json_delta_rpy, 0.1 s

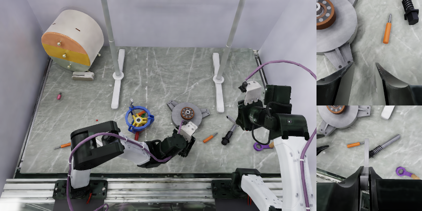R 201 -282 220, 60 23 -77, 36 -93 0, 9. L 190 -118 47, 62 -67 -42, -70 -71 9, 37. Camera -175 42 954, 51 -4 -86, -1 -100 4

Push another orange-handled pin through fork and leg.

{"right": {"grip": 0.00}, "left": {"position": {"x": -2.2, "y": -2.9, "z": -2.9}, "rotation": {"roll": -0.2, "pitch": -1.1, "yaw": -1.4}, "grip": 0.42}}
